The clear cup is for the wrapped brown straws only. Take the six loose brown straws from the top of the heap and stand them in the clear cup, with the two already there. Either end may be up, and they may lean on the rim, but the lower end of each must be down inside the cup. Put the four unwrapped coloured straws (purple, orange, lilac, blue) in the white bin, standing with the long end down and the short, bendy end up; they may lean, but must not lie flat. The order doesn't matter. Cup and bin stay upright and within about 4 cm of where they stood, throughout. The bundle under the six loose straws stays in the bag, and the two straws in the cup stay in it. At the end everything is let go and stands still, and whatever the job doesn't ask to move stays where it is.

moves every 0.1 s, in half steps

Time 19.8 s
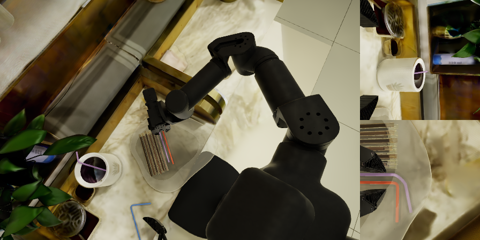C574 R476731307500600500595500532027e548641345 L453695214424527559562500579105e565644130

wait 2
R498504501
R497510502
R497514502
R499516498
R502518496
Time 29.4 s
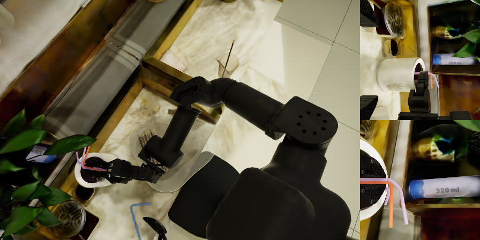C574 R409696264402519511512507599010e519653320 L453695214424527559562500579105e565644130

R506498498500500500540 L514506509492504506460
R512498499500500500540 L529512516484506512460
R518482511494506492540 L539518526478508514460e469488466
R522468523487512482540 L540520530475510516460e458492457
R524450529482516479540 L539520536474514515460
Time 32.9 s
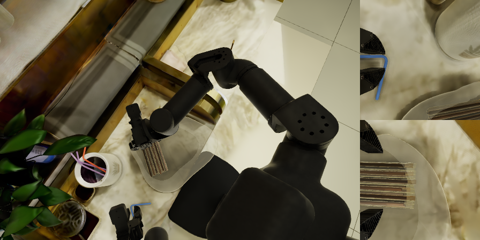C574 R461732293496600502593503537090e533646336 L447730223484591537594504533023e514689154

R505508506499504496500 L489506496499498496500
R505510504499504496500 L490506497501498494500e497504510
R508512501498504494500 L491506494501498494500
R507512500498504494500 L493504498
R504506499 L496502498
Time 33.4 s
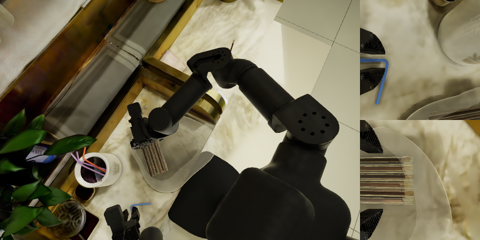C574 R462734294500600501594500534090e532645336 L445732222487592537594500534023e512689155

hold
hold
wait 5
L500506503499502498500
L500510503
L501512502
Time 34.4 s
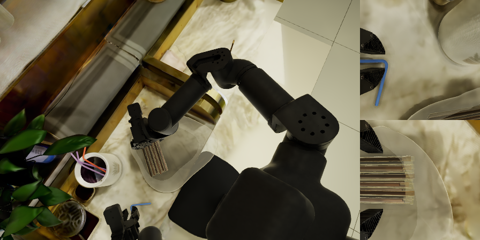C574 R462734293500600501594500534090e532646336 L445733222487592537594500533023e512689156

L502514499
L502516499
L502516499
L502512499
L503508498
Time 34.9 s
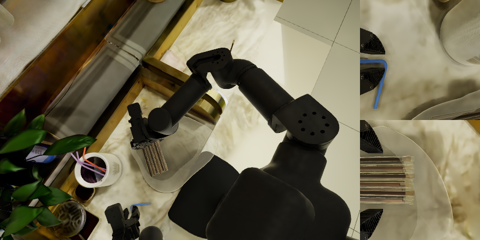C574 R462734293500600501594500534090e532646336 L445736222487592537594500533023e514690157

L502506499e497496490
L502506499e496496491
L500506497
L502506499
L502506499
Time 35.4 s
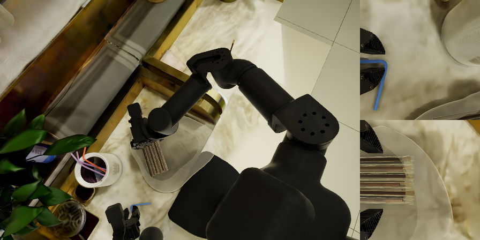C574 R462734293500600501594500534090e532646336 L444737222487592537594500533023e514689156

L502506499
L502508499
L500500500
L500500500
hold
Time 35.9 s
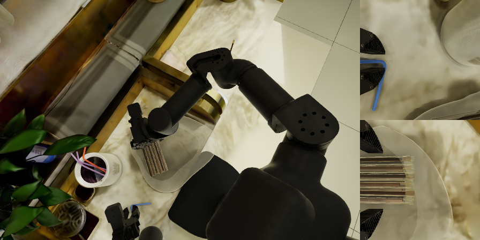C574 R462734293500600501594500534090e532646336 L444737222488592537594499533023e513690156

hold
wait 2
R500508497
R504514495500502500500
R504516495
R503516498
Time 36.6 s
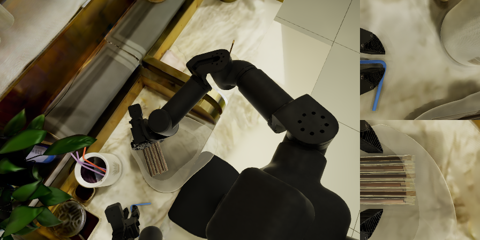C574 R462736293500600500595500533090e532646335 L444737222488592537594500533023e513689156

R502508499500500500495
R503504500500500500495
R503498500500498500490
R503496500500498500492
R503494500500500500487
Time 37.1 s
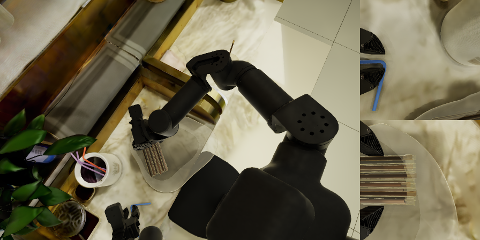C574 R463736292501600500594499533080e532647335 L444737222488592537594500533023e513689156

R500494503501500502491
R500494503501500502485
R500494503500500500488
R500494503500500500481
R500494503500500500485
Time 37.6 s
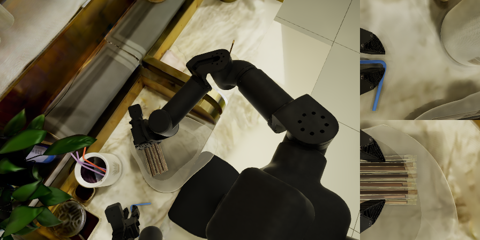C574 R463735292500600500595500533062e532646335 L444737222488592537594500533023e513689156

R501494504501500502478
R500496503501500502484
R500498503500500500485 L503500498501500502487
R500500503500500500491 L506500495500502503487
R500500503500500500486 L506502495500500500480
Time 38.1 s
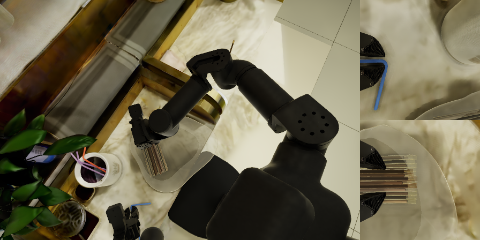C574 R463735292500600500595500533036e532646335 L445737222487592537595500533010e514689156

R500500503500500500489 L502502499500500500487
R500500503500500500492 L500502500500500500494
R500500503500500500495
R498486501 L500486500
R500474500 L500472500504500502500
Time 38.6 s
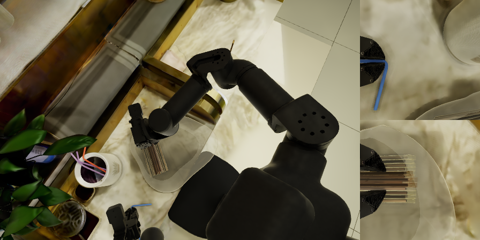C574 R463733293501600500595499533031e532645336 L445736221487592537594500533005e514689155

R499442498 L498444504512500506497
R499418498500500500507 L498428504518500507497
R494440499 L497450502514500505497
R496476498 L498480501
R503500498 L500494503e495498496
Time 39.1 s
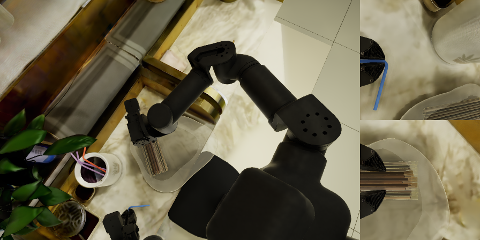C574 R462722293500600501595500532031e532641338 L445727221484589544594500533004e516688153

R503502498 L501494504e492498496
R503502498 L500494503
R503502498 L501496504
L500498503
hold
